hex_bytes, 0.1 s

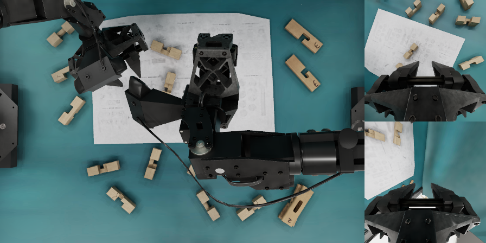R 63 488 123, 17 63 76, -10 -75 65, 48. L -115 636 109, 34 84 -43, -89 15 -43, 39. Camera 698, 0 100 2, 100 0 0

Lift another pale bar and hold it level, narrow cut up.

9037F673C6328EB8233CD84C8DF80370C7AA9A860B
